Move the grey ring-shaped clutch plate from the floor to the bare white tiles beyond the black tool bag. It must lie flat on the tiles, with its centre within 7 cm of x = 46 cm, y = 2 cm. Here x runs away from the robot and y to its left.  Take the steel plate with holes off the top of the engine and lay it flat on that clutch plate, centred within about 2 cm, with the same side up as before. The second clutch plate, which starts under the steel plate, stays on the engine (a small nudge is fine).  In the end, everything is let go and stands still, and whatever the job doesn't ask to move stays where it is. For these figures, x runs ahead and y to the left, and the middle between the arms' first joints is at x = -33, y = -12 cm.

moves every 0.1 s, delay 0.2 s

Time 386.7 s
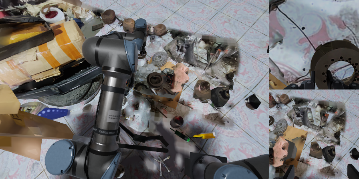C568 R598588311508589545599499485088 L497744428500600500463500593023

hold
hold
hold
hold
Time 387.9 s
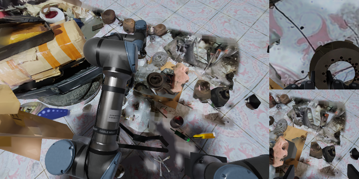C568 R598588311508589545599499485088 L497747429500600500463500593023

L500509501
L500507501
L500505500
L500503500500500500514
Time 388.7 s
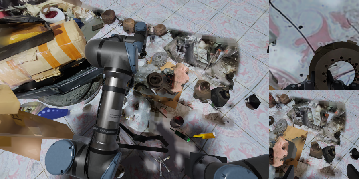C568 R598588311508589545599499485088 L497750429500600500463500593023

hold
L500494500
L500490500
L500484500
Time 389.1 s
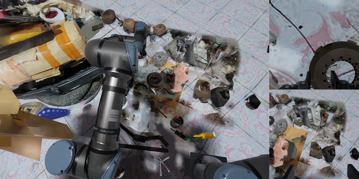C568 R598588311508589545599499485088 L497750429500600500463500593037

L500479500
L500481501
L500486500
L500491500
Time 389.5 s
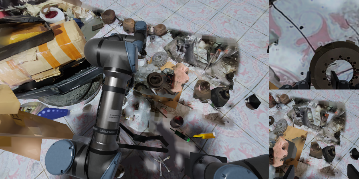C568 R598588311508589545599499485088 L497749429500600500463500593037

L500494500
L500496500
L500496501
L500497501
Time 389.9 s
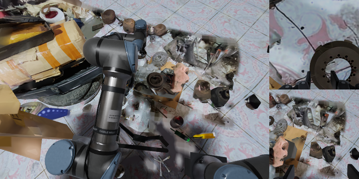C568 R598588311508589545599499485088 L497746429500600500463500593037

L500498501
hold
hold
hold
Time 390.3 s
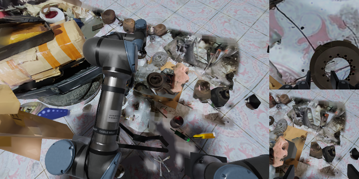C568 R598588311508589545599499485088 L497745429500600500463500593037

hold
L503471499
L508418493
L510392488
L510405488
L507432490
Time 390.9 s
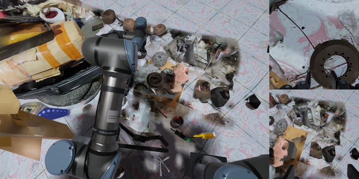C568 R598588311508589545599499485088 L498738429500600500463500593037

L504462493
L502481495
L501492497
L500497498
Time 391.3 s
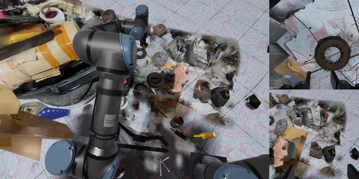C568 R598588311508589545599499485088 L500719427500600500463500593037

hold
L500503500
L500504501
L500503501
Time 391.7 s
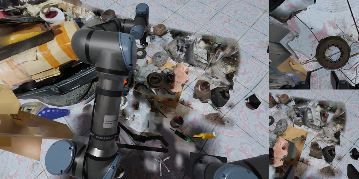C568 R598588311508589545599499485088 L500717426500600500463500593037

L500503501
L500503501
L500503501
hold
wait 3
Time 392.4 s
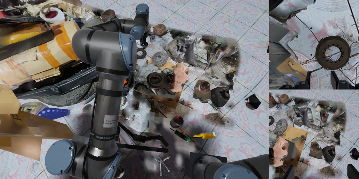C568 R598588311508589545599499485088 L500718426500600500463500593037

hold
hold
hold
hold
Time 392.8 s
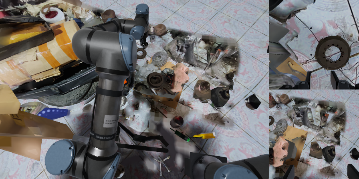C568 R598588311508589545599499485088 L500718426500600500463500593037

hold
hold
hold
hold
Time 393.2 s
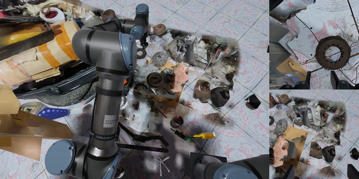C568 R598588311508589545599499485088 L500718426500600500463500593037

hold
hold
hold
hold
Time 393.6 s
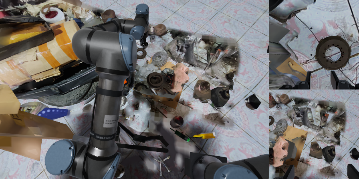C568 R598588311508589545599499485088 L500718426500600500463500593037

done
